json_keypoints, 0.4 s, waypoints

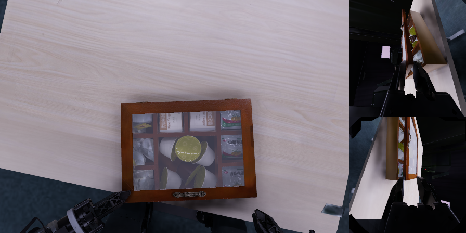R 146 -134 110, 58 69 -42, 46 14 88, 25. L 117 115 75, 69 -69 -21, -22 8 -97, 13. Camera 279 60 738, 1 0 -100, 25 -97 0
{"right": {"points": [76.0, -217.3, 160.1, 135.7, -137.2, 89.9, 156.6, -130.8, 129.7]}, "left": {"points": [33.9, 197.5, 101.0, 112.9, 115.8, 59.2, 120.4, 113.2, 91.7]}}

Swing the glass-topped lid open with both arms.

{"right": {"points": [82.5, -208.9, 107.4, 156.7, -128.2, 53.1, 167.5, -121.2, 99.5]}, "left": {"points": [33.9, 197.8, 101.6, 113.6, 115.8, 62.7, 119.6, 113.7, 88.6]}}
